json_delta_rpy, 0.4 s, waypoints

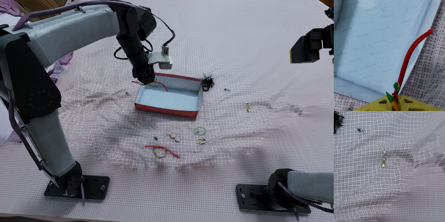R 275 -356 314, 50 -1 -86, 0 -100 1, 94. L 344 91 167, 8 -24 -97, -97 -24 -2, 4. Camera -69 -5 548, 59 6 -81, 6 -100 -3

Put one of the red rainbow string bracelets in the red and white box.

{"left": {"position": {"x": 45.1, "y": -24.9, "z": -68.4}, "rotation": {"roll": -1.0, "pitch": 1.8, "yaw": -13.4}, "grip": 0.00}}
